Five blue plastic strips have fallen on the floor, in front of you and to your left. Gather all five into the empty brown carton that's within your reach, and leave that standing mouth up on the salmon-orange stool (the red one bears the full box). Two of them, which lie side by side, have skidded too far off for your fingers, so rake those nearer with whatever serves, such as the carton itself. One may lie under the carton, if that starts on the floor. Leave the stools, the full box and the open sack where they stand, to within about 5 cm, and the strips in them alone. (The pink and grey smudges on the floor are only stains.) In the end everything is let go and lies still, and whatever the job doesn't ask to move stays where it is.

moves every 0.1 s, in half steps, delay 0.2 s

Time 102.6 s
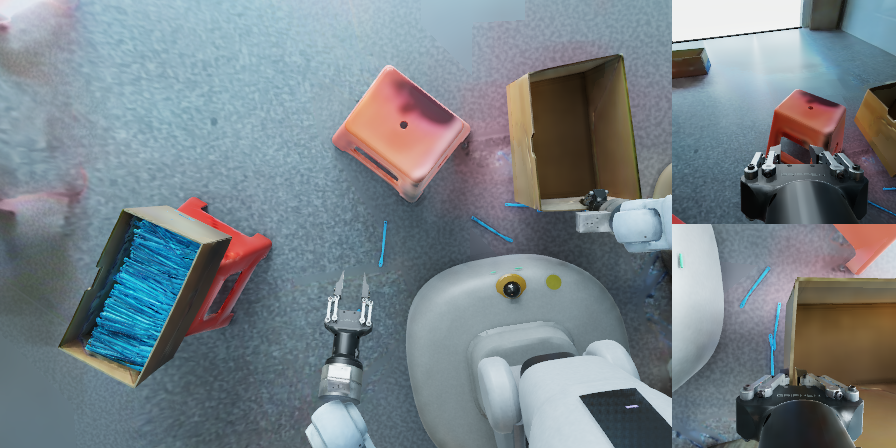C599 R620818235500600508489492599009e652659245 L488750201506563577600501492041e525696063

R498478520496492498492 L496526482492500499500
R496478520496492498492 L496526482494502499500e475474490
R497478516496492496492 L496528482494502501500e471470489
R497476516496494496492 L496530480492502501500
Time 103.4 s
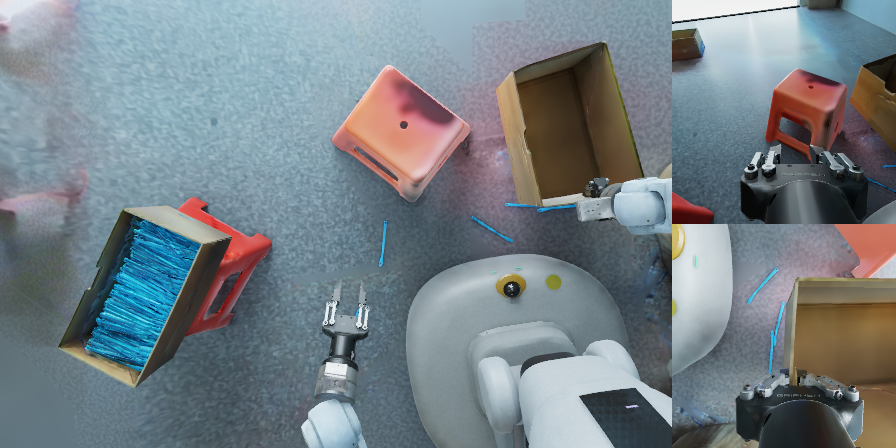C599 R619810239503600501480500598009e648649246 L486759195507570571600500491041e518690061

R497476516498494496492 L496528482492502501500e472476495
R496476520498492496492 L496528480492502501500
R499476514496492496492 L496526480492502499500
R497478516498492498492e500482498 L496528480492502499500
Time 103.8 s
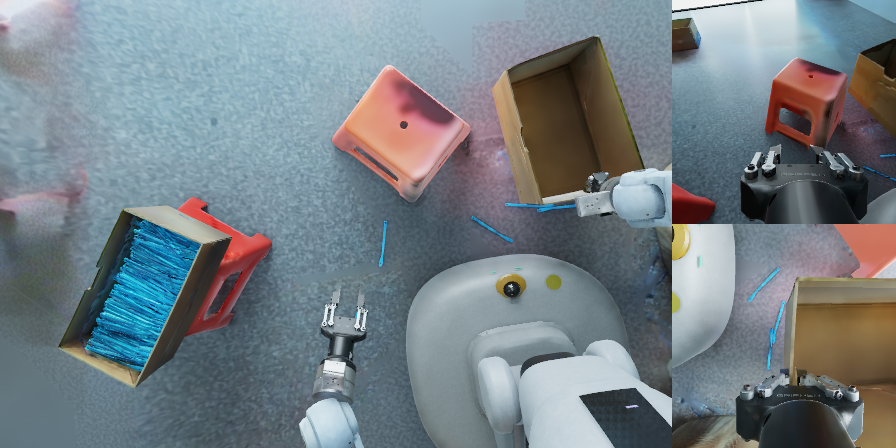C599 R618805241506600499474503597009e645645246 L485764192507573568599500489041e514687061

R494478518498494498492e502482498 L496528482492502501500
R497482512498496498492 L497520486e478482500
R497482514500496496492 L497520486494502499500e474478500
R495478512498494496492 L498526480492502499500
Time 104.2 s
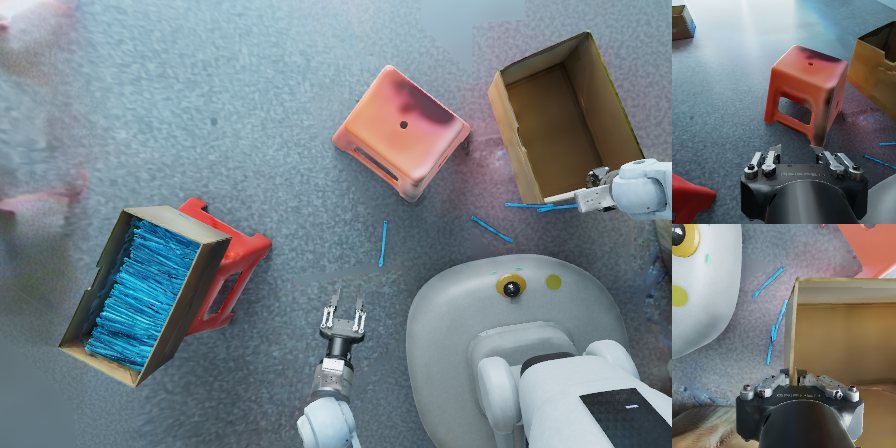C599 R618801244508600497470505595009e644641245 L484769189508576565599500488041e512685061

R495476514498494496492 L496528480492502499500
R494476518500494498492e502484498 L494528479492502501500
R497476516500494496492e506486497 L494528479492502501500
R495476514498494496492 L496526480492502499500e474482502
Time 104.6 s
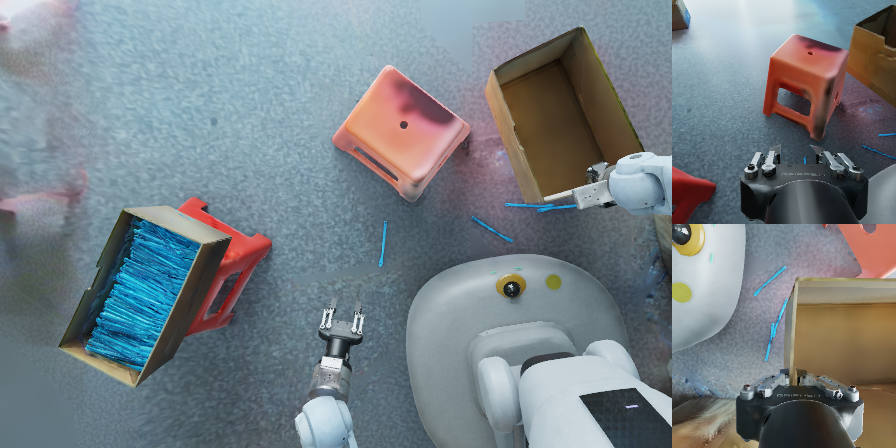C599 R617796246510599497465507594009e642637245 L483773186509579560599500486041e507682061

R493476513498494498492 L496526480492502499500e470478503
R495482514 L496522484
R497482512500496498492 L498522484496502500500
R495478510498494496492 L496524482494502501500
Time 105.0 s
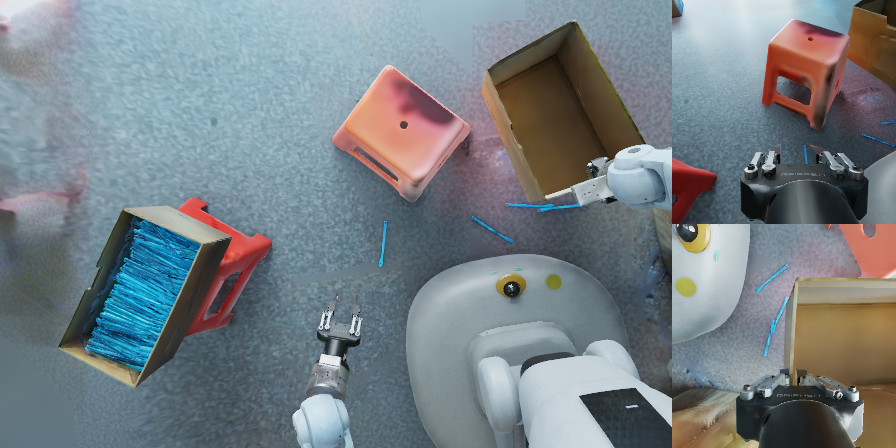C599 R616792248512599497462508592009e641634245 L482778182509582557599499485041e504680062

R493476513500494496492 L496526480492502501500
R495476516500494498492e508488497 L496526480494502501500e477486506
R495476514500494498492e512490497 L496526480494502501500e475484506
R495476512500496498492 L496528478492502499500
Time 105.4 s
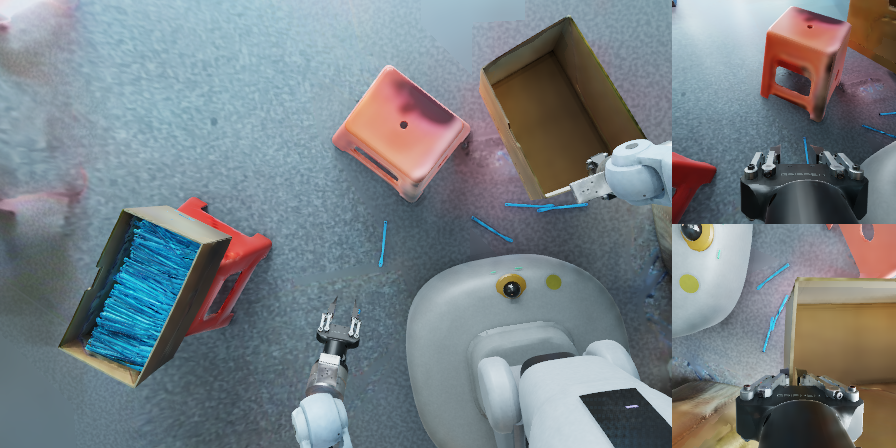C599 R615788250515599496458510590009e639630244 L481782179509584554599500484041e501679062

R493476511500496496492 L496526480492502499500
R495482510 L496520484
R495480512500496498492 L497520486496502502500
R495476514 L498524484496502502500
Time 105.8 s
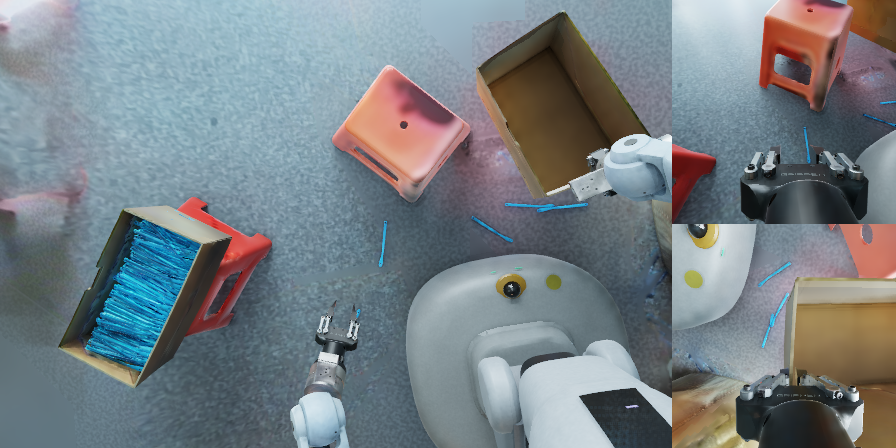C599 R613783252517599497456510589009e640628243 L480787175510586550598499482041e498677063

R493474513502496498492e510490497 L496524484496502502500e477490508
R493476513500496498492e512492497 L494526481494502501500e475488510
R491476509500496498492 L496526478492504499500
R493474513 L496526478494504499500
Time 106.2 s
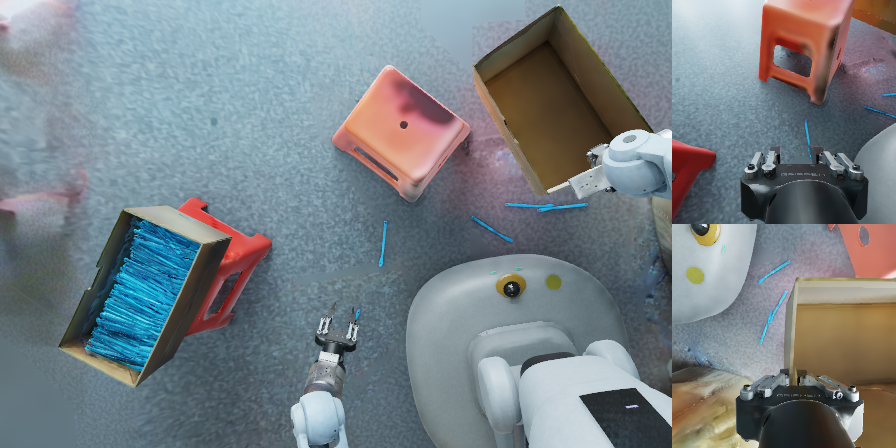C599 R613779254518598497453511588009e639625242 L480791172510588547598500481041e496677064

R493474513500496498492 L494526481496502502500
R495482508 L497520486
R495482510502496498492e510494499 L497518488496502502500
R495478512e514492497 L495522486496504502500
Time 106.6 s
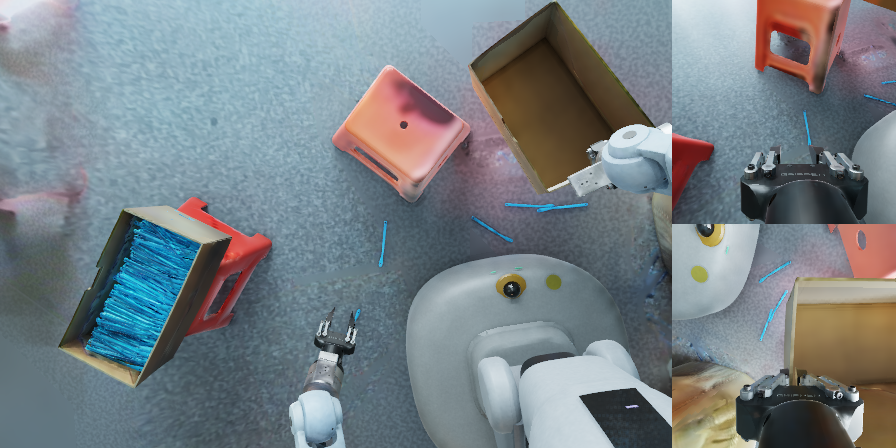C599 R611775256519598498451511587009e639622241 L479796169510589544598499479041e493676065

R491476509 L494524481496502502500
R491474511500498500492 L496524480494502501500
R493474511502496500492 L496524482e483496508
R491474513 L494524483496502502500
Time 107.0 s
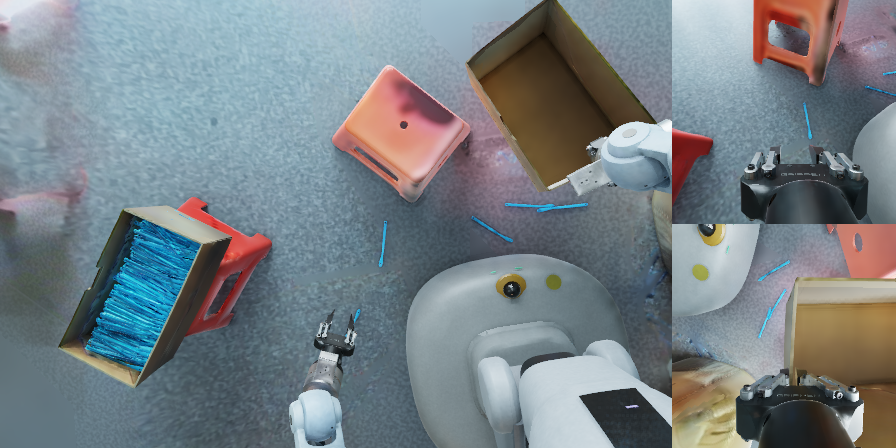C599 R610770258520598499449511585009e640620241 L478800165510591540597499477041e492676066

R491476509500496500492 L496526478494504501500
R493480507 L498520484
R493480509e512496497 L495520486496502502500
R491476511502498500492e514494497 L496522482
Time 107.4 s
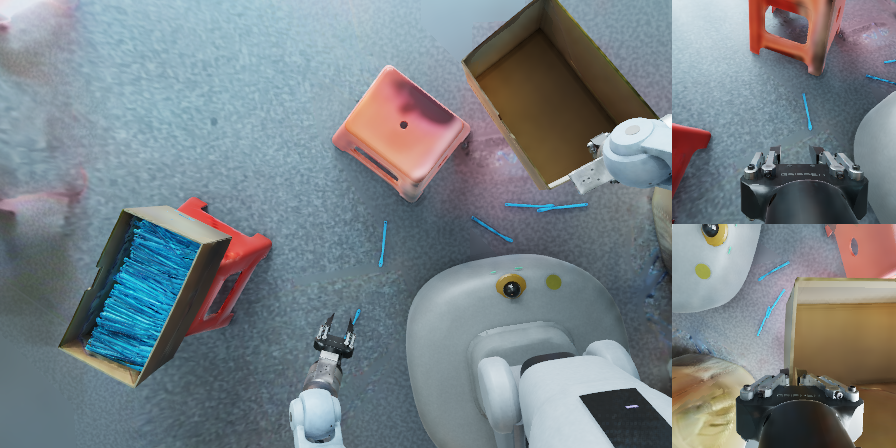C599 R609766259520598500447511584009e640617239 L478804162510592538597500475041e490676068

R487476511 L494524481496502502500
R489474509502498500492 L494526479494502501500
R491474509 L494524481496504502500
R489474509502498500492 L494524481496504502500
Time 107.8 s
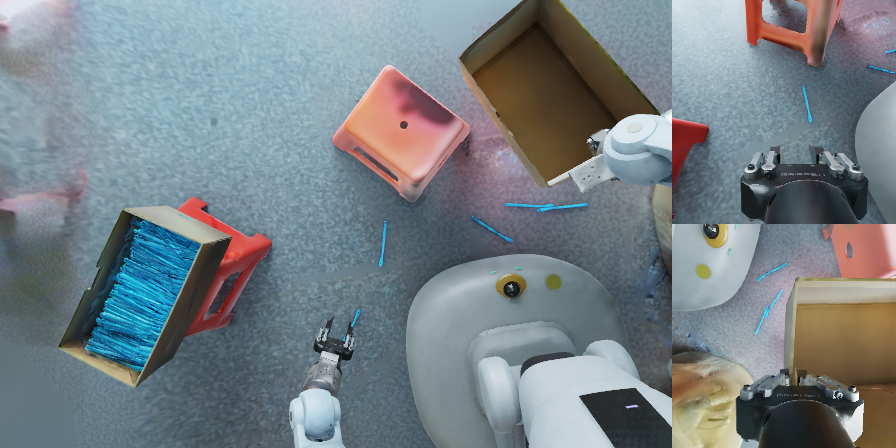C599 R607761261520598501446510584009e641615239 L477809159510593535597500474041e489677068

R487476509504496500492 L496524480
R491482507e512496497 L497518488498502502500
R489482505500498502492e514498499 L496518484496502502500
R486482503 L496520484496502502500
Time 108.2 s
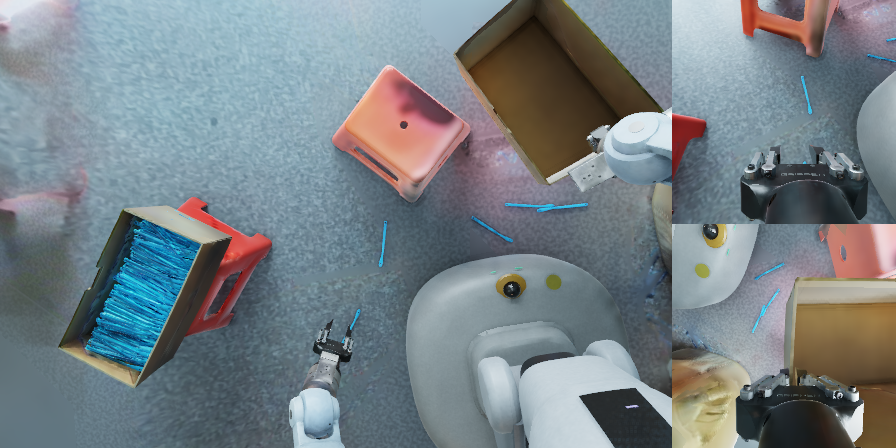C599 R605756263520598504444508582009e641612237 L476813155509594533596500472041e488678070

R483478506502498502492 L496524480496502502500
R483476510 L496524480496502502500
R483478506502498502492 L494524481494502501500
R481478506502498504492e511494495 L494522481
